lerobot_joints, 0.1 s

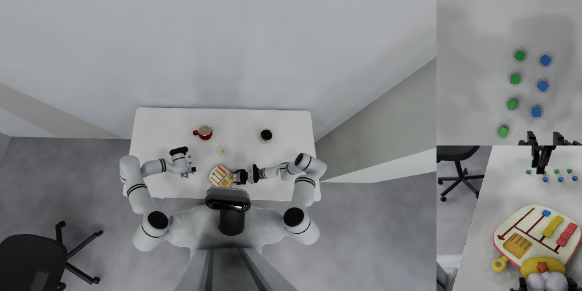R joints 56 89 -32 67 58 39 -172, 235 -86 26, 3 70 -71, 100 -4 0, 52. L joints -52 -84 158 91 117 60 96, 270 191 50, 0 0 -100, 18 -98 0, 27. Camera 46 22 1264, 30 -1 -95, -3 -100 0
{"right_j1.pos": 56.4, "right_j2.pos": 88.8, "right_j3.pos": -32.2, "right_j4.pos": 66.7, "right_j5.pos": 58.0, "right_j6.pos": 39.3, "right_j7.pos": -172.3, "right_grip.pos": 84, "left_j1.pos": -51.6, "left_j2.pos": -83.7, "left_j3.pos": 157.9, "left_j4.pos": 91.4, "left_j5.pos": 117.3, "left_j6.pos": 60.2, "left_j7.pos": 96.4, "left_grip.pos": 43}

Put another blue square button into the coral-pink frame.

{"right_j1.pos": 56.4, "right_j2.pos": 88.8, "right_j3.pos": -32.2, "right_j4.pos": 66.7, "right_j5.pos": 58.0, "right_j6.pos": 39.3, "right_j7.pos": -172.3, "right_grip.pos": 75, "left_j1.pos": -50.6, "left_j2.pos": -83.9, "left_j3.pos": 156.7, "left_j4.pos": 91.6, "left_j5.pos": 117.9, "left_j6.pos": 61.3, "left_j7.pos": 97.0, "left_grip.pos": 44}
